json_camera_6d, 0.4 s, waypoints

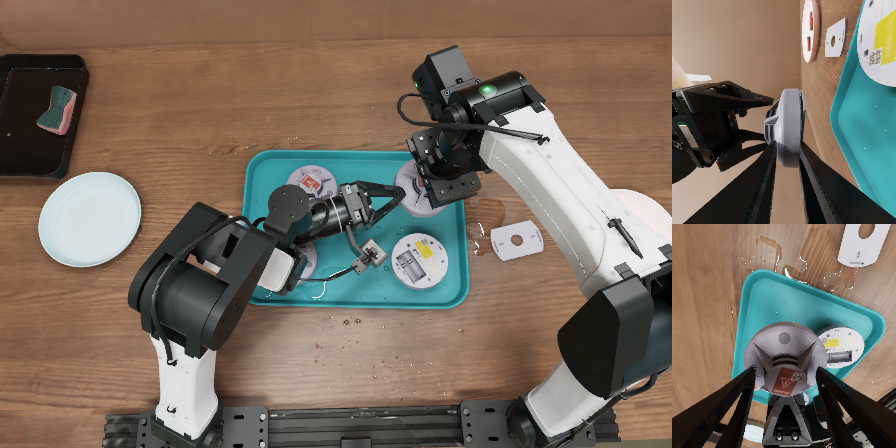R 147 -67 714, -7 23 97, 31 93 -20, 62. L 96 -45 736, 94 -31 11, -4 21 98, 22. Camera 809, -1 -33 -94
{"right": {"position": [0.147, -0.067, 0.714], "rotation": [0.947, -0.292, 0.135, 0.314, 0.928, -0.198], "gripper": 0.062}, "left": {"position": [0.096, -0.045, 0.736], "rotation": [0.326, 0.928, -0.183, -0.042, 0.207, 0.977], "gripper": 0.022}}

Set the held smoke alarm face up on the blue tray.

{"right": {"position": [0.145, -0.062, 0.717], "rotation": [0.948, -0.289, 0.133, 0.311, 0.927, -0.208], "gripper": 0.062}, "left": {"position": [0.096, -0.045, 0.735], "rotation": [0.328, 0.928, -0.176, -0.042, 0.201, 0.979], "gripper": 0.000}}
